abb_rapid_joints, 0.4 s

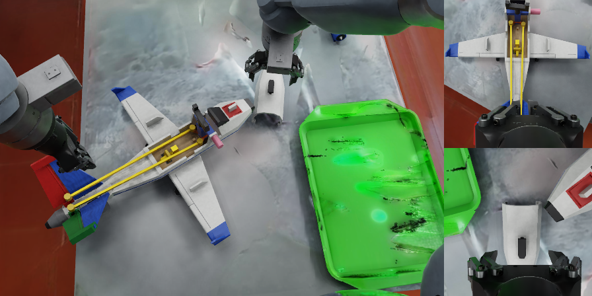R joints -118 -68 49 80 17 25 -37, 565 -273 78, 10 -7 -99, 50 87 -1, 84. L joints -94 -71 133 -103 -91 24 48, 444 150 245, 4 -16 -99, -98 -20 -1, 13. Camera 113 41 900, 38 -16 -91, -38 -92 0
T_ROB_R: MoveAbsJ [-118.1,-68.3,49.3,80.3,16.6,25.4,-37.4], vmax, fine, tool0;
T_ROB_R: g_MoveTo 83.8;
T_ROB_L: MoveAbsJ [-93.8,-71.5,133.3,-102.9,-90.8,23.5,47.5], vmax, fine, tool0;
T_ROB_L: g_MoveTo 13.2;

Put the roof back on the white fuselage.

T_ROB_R: MoveAbsJ [-118.8,-68.3,49.1,81.1,16.1,23.9,-36.5], vmax, fine, tool0;
T_ROB_R: g_MoveTo 84.5;
T_ROB_L: g_MoveTo 13.5;
